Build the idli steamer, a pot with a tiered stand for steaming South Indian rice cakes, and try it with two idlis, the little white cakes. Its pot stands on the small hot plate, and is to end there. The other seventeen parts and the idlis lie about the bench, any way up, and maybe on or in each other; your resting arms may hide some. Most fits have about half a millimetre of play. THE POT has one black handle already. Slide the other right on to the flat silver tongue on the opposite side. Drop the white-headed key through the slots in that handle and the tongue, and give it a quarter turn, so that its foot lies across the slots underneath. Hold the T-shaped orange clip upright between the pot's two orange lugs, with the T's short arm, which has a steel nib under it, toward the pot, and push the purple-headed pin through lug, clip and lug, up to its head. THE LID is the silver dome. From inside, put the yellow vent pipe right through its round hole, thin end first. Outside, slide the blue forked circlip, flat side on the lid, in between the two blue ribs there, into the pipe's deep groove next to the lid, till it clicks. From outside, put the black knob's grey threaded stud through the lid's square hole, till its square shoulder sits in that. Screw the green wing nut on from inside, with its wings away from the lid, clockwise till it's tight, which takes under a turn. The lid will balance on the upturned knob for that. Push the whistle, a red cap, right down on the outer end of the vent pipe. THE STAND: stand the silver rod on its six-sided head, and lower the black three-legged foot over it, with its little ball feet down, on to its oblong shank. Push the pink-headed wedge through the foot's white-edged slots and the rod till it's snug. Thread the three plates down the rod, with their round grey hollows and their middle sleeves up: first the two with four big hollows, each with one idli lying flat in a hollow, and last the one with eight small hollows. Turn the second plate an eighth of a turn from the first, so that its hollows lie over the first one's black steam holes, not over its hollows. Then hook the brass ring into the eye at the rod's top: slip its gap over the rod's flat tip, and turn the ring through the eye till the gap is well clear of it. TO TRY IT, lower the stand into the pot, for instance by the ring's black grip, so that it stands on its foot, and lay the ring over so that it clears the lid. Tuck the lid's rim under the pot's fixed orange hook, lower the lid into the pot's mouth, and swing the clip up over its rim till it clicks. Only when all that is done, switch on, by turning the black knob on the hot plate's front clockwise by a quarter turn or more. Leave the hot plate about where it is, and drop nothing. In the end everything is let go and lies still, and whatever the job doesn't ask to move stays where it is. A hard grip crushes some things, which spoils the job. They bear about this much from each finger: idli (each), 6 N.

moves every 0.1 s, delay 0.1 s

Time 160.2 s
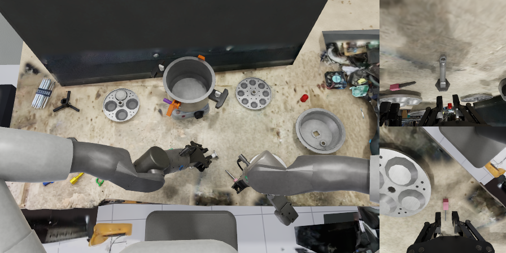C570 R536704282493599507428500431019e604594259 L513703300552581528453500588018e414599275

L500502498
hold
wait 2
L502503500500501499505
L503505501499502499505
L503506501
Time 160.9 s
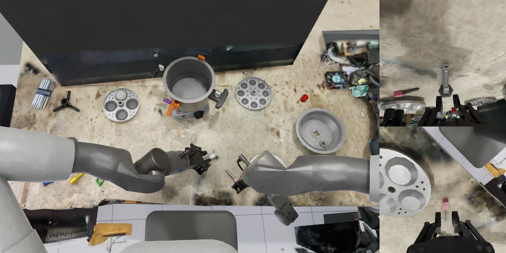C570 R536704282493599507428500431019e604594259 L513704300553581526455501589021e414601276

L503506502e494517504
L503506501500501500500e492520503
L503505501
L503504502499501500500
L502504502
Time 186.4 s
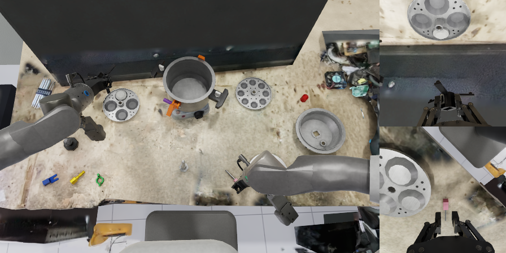C570 R536704281493599507428500431019e604594259 L446671351513568572401510508024e381609247

L587481473505540503490e507492509
L580488460502539505490e508492509
L571494450500538507490e508491509
L559499444499536508490e508492509
L546504441498533509490e508492508
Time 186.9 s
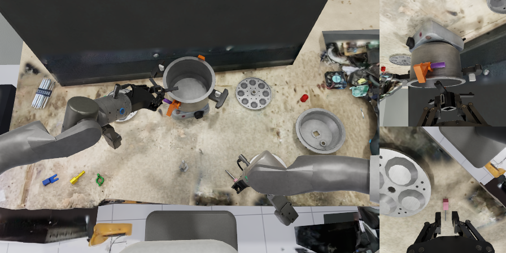C570 R536704281493599507428500431019e604594259 L484666330551570550430501571024e385605251

L534508442497530510490e508492507
L523510444496527510490e508493507
L513510449495522510490e507494506
L506509455495519510490e507494506
L503508462496516509490e506495505
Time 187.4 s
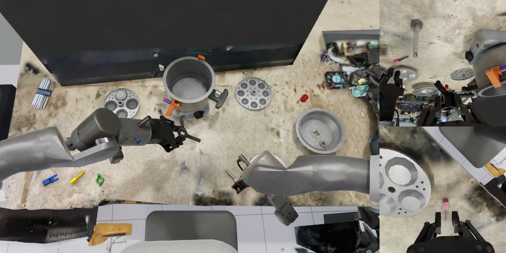C570 R536704281493599507428500431019e604594259 L494671302553582519469498595024e388602254

L500506471497512508490e505496504
L499504479498508506490e504497503
L499502488499505503490e502498501
L500501494e501499501
L500501498
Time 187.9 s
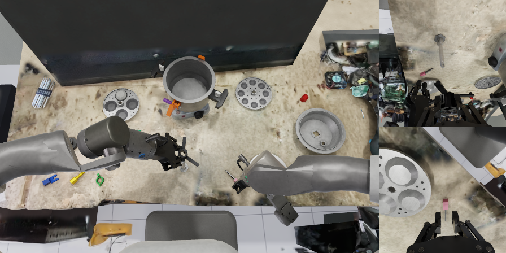C570 R536704281493599507428500431019e604594259 L494673294548587510481499598024e389601256

hold
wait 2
L501505499
L501510499
L500512499
L500512499
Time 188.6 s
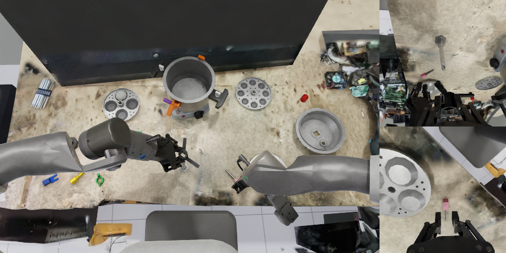C570 R536704281493599507428500431019e604594259 L494676293548587510482499598024e390601256

L500510499
L500509499
L500509500
L500508500
L500507499e502498502
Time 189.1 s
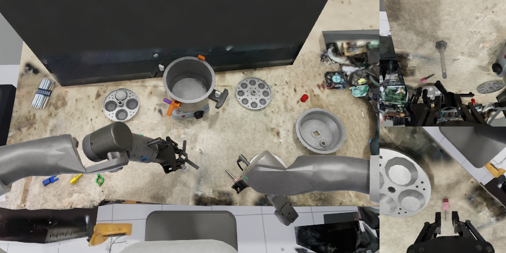C570 R536704281493599507428500431019e604594259 L494680293548587510482499598024e390603257

L500506500
L500505500
L500504501
L500505500
L500505500
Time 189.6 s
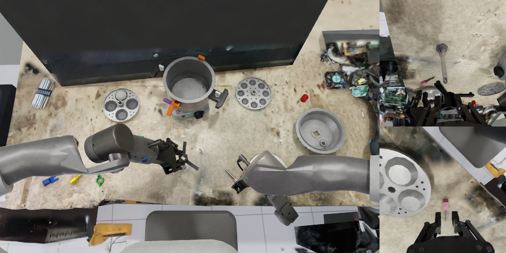C570 R536704281493599507428500431019e604594259 L494682293548587510482499598024e390603258

L501505500
L501505500
L500505500
L500505500
L500505500
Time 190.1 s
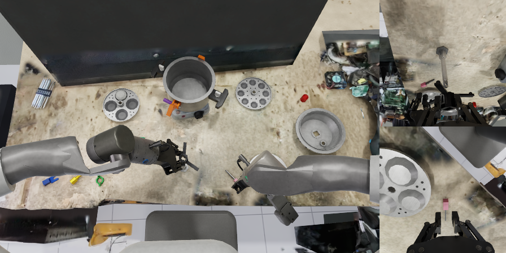C570 R536704281493599507428500431019e604594259 L494684293548587510482499598024e390603258

L500505500
L500504500
L500504500
L500502500
hold
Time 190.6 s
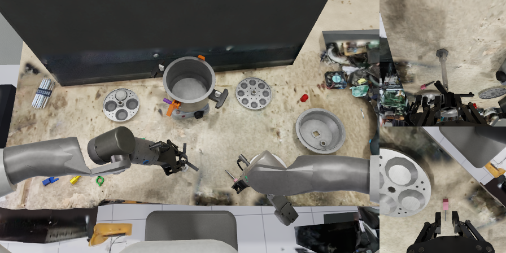C570 R536704281493599507428500431019e604594259 L494686293548587510482499598024e390604259

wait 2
L500502500
L500504499
L499508499
L499511499
L499514499
L500515499
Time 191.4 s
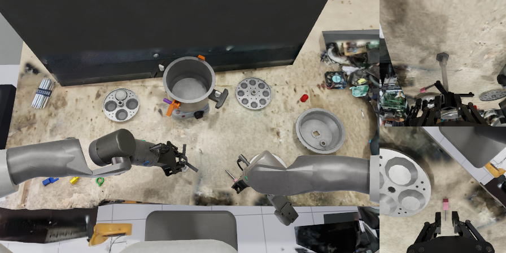C570 R536704281493599507428500431019e604594259 L493690293548587510482499598024e391606260

L500511499
L500511500
L500513501
L499510501
L499509501
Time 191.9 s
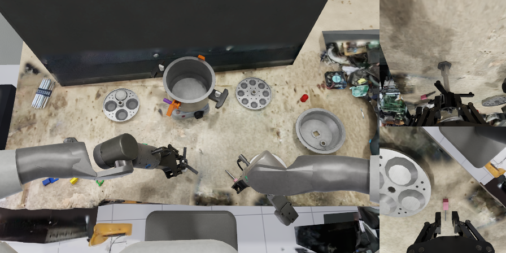C570 R536704281493599507428500431019e604594259 L494696293548587510482499598024e391608261

L500511501
L499511500
L499510501
L500509502
L500509501
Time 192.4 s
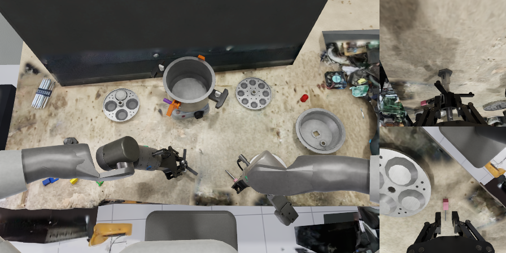C570 R536704281493599507428500431019e604594259 L494700293548587510482499598024e392610263

L499508501
L499507501
L500507501
L500507501
L499506501
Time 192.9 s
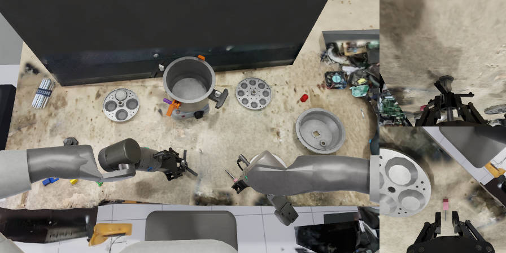C570 R536704281493599507428500431019e604594259 L494704293548587509482499598024e392611264

L499505501
L500505502
L500505502
L499505501
L499505501
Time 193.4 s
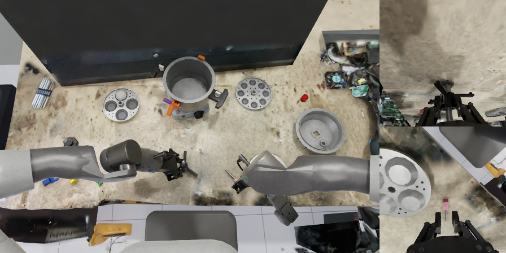C570 R536704281493599507428500431019e604594259 L493706293548587510482499598024e393612264

L500505501
L500504501
L499504501
L499504502
L499504502
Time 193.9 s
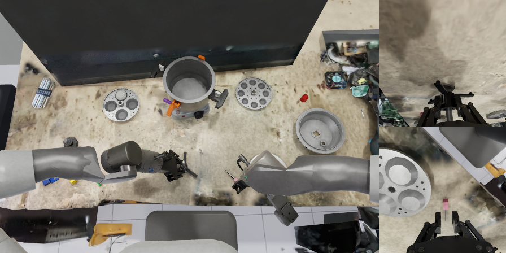C570 R536704281493599507428500431019e604594259 L493708293548587509482499598024e393613265

L500505502
L500504501
L500502501
hold
hold
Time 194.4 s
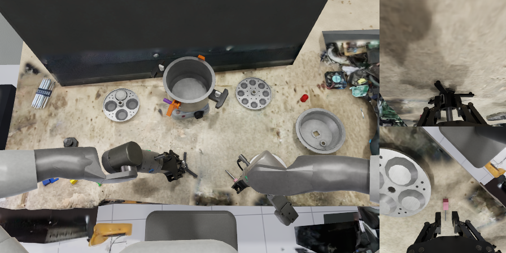C570 R536704281493599507428500431019e604594259 L493709293548587510482499598024e394613265

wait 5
L500500500499501500490
L500499500499503500490
L500499500500507500490
L500498500500510500490
L499499501500511500490
L499499502500511500490
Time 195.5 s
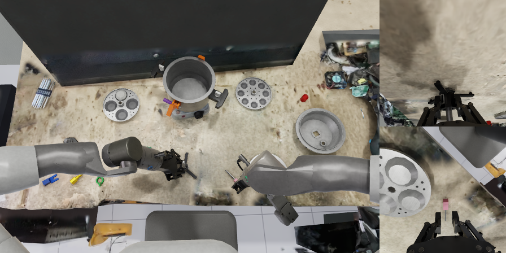C570 R536704281493599507428500431019e604594259 L494709293549587503495499600024e395612267

L499500501500511500490
L499500501500512500490
L499500501500512501490
L499499502500511501490e505503505
L500499502500511500490e504505505
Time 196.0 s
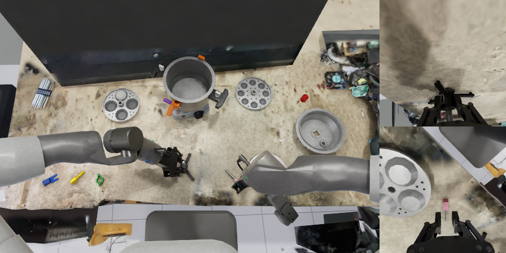C570 R536704281493599507428500431019e604594259 L493709293548588493517499599024e399610269

L501499501499511499490
L500500501500512500490
L499501501500512501490
L499501500500512501490
L499500501500512501490
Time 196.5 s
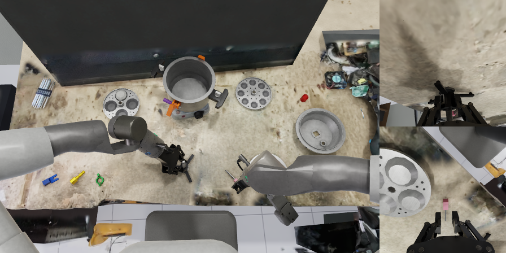C570 R536704281493599507428500431019e604594259 L494709293546587482538499593024e403611272

L499500501499511500490
L499501501499511500490
L499502501500511501490
L499502500500511501490
L499501500500508500490
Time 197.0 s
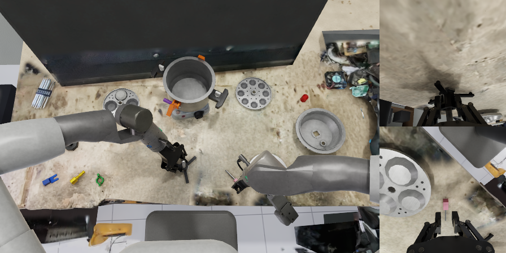C570 R536704281493599507428500431019e604594259 L494709293541587473556499583024e407610275

L499501500500505500490
hold
hold
hold
hold
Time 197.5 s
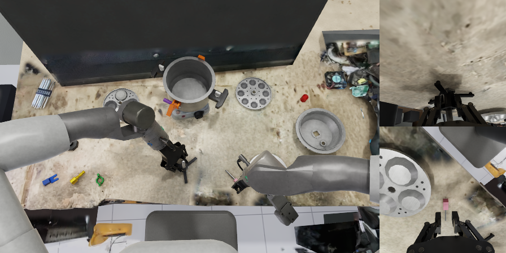C570 R536704281493599507428500431019e604594259 L493709294540587472559499580024e409611276

L500500500499500501514
L500500500500500501509
L500500500500500500506
hold
hold
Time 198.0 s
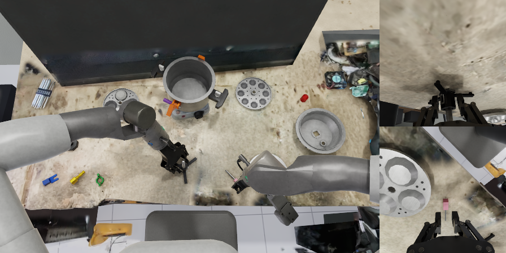C570 R536704281493599507428500431019e604594259 L493709294539587471560499580032e409610276

hold
L498496501
L497493502
L496489504
L495487505
L495486506
L497491504
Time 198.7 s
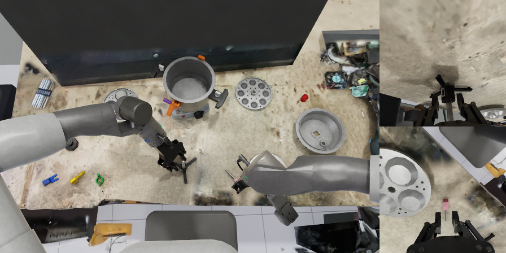C570 R536704281493599507428500431019e604594259 L491704295539587471560500580032e408609275

L497493503
L496492503
L498494502
L500498502
hold
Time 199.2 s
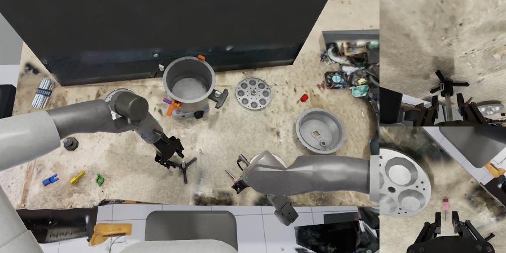C570 R536704281493599507428500431019e604594259 L490702296539587471560500580032e407607274

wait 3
L499495501
L497490502
L496487504
L496486504
L496485504
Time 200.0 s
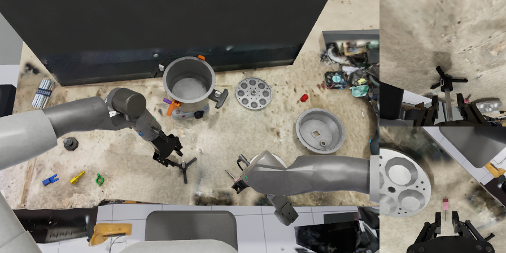C570 R536704281493599507428500431019e604594259 L489698297539587471560500580032e406605273

L495485505
L496486505
L496487505e500489496
L496486504e501488495
L494487504
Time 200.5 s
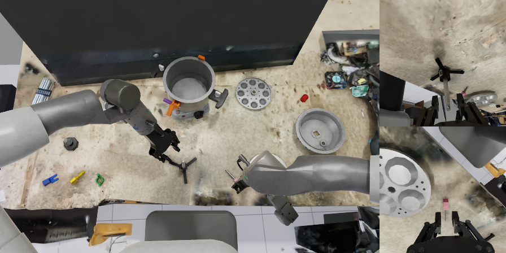C570 R536704281493599507428500431019e604594259 L487691298540587471560500580032e405602271

L495486504
L495487505
L496487505
L496488504
L497492502
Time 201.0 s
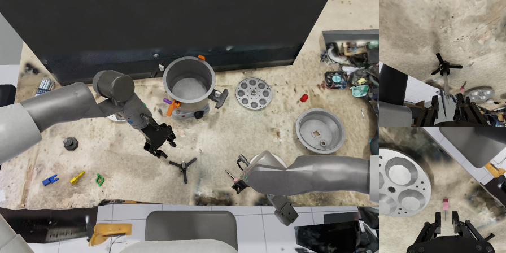C570 R536704281493599507428500431019e604594259 L484685300539587471560500580032e404599269

L499497501
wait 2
L501499500e500500500
L504498499499499498500e499500500
L508497498498497496500e498501499
L511495498498496494500e496502498
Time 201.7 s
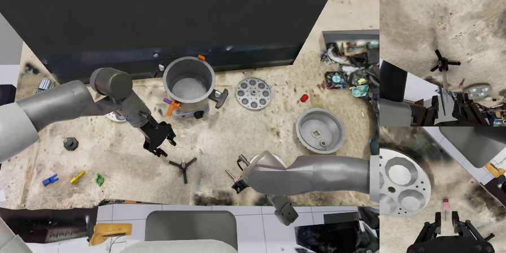C570 R536704281493599507428500431019e604594259 L486683300543586471558499581032e403599268

L514493497497494492500e495503498
L517491497495493490500e494504498
L519489498494492489500e494505498
L521486500494490488500e493506497
L523483501493488487500e492506496
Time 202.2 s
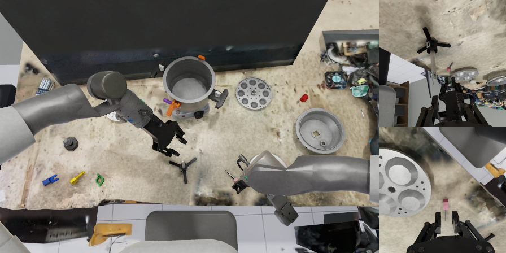C570 R536704281493599507428500431019e604594259 L496677299562573471546496589032e401601267

L523479504492487486500e491507496
L521477507492486485500e491507495
L520475511491484484500e490507494
L517473515489482484500e489508494
L513473519488481484500e489509493
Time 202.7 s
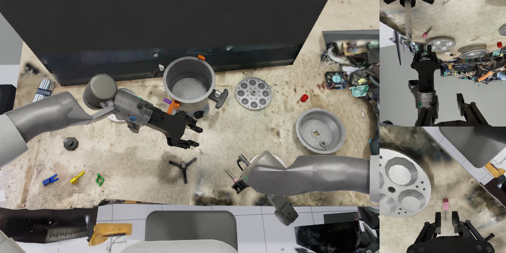C570 R536704281493599507428500431019e604594259 L507663305586548483518503598032e396604264

L509473524487480484500e489509493
L504474528486479485500e489509492
L498476531485478485500e488509491
L493479534484477485500e488510491
L487485537482477486500e488510490
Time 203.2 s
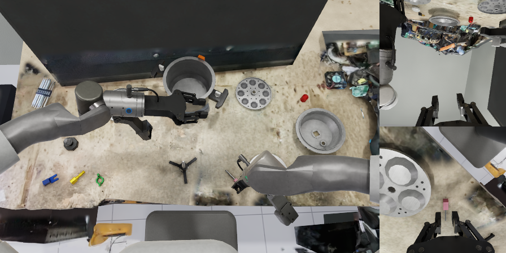C570 R536704281493599507428500431019e604594259 L509648321597519512483529594032e390609260

L480490538480476487500e489510490
L475497537479476488500e488509488
L471504534478477488500e489510488
L467512532476477489500e489510488
L464519528475478490500e489510487
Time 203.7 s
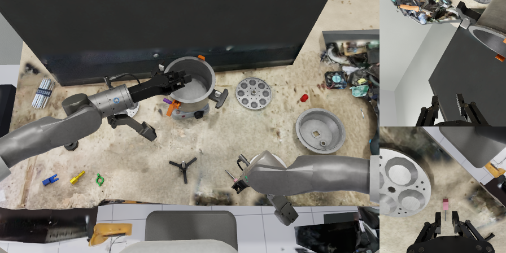C570 R536704281493599507428500431019e604594259 L495647341587510549459569560032e384613254

L463526522474479490500e490509487
L463533515472480490500e490509486
L464538507471482491500e490509486
L467541500471483491500e491509485
L471542492471485491500e492508485
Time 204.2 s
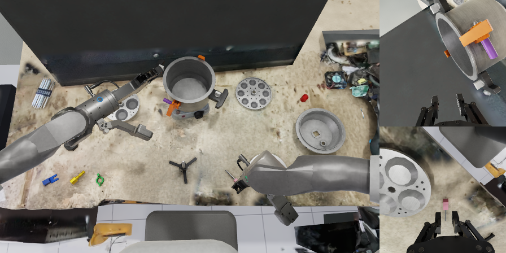C570 R536704281493599507428500431019e604594259 L476664349568527568462592501032e379618248

L475544484470486491500e492507485
L480543477470488491500e492507485
L485541471471490490500e493507485
L489537467472491490500e493507485
L494534462472492490500e494506485
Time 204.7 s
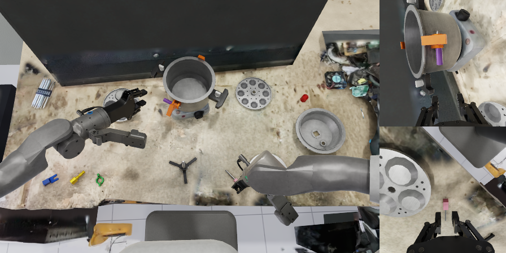C570 R536704281493599507428500431019e604594259 L465685337560552561484582445032e376621240

L499528459473494489500e495505486
L503522458474495489500e495505486
L506517458475496489500e496505486
L509511459477497489500e496505487
L510507460479498488500e497504487
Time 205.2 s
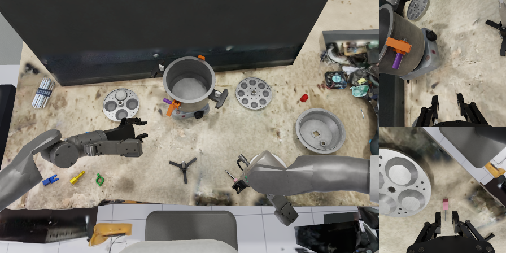C570 R536704281493599507428500431019e604594259 L467695316568563539505549413032e373624233

L511503462480499488500e497503488
L511500464482499489500e497503489
L511496468484500490500e498503490
L511494470485500491500e498502491
L509492475488500492500e498502492
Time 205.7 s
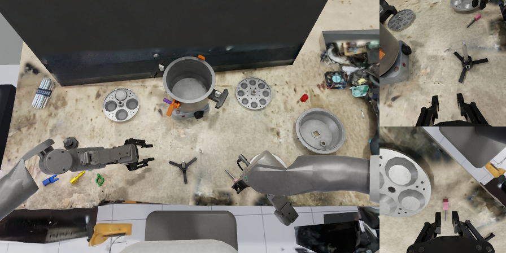C570 R536704281493599507428500431019e604594259 L473694299579557521514517402032e372625228

L508492478490500492500e499502493
L507492483491500493500e499501495
L506493487493501495500e499501497
L504495491496501496500e500501497
L503498494497500498500e500501498
